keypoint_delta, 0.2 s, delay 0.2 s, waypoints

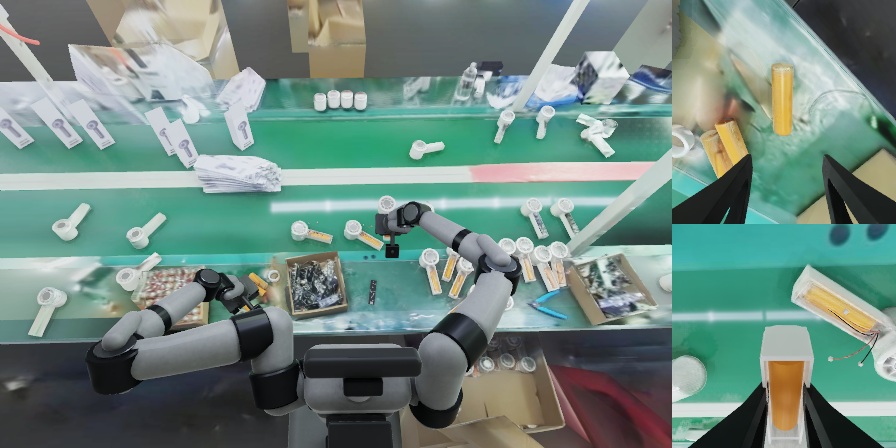R 181 1090 622, 0 94 35, -100 0 1, 22. L -273 1089 359, 0 100 -1, -72 -1 -69, 46. Camera 1196, 0 86 51, 100 -1 0

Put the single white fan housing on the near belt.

R494510533486501496531502499 L500500500503500504496499497
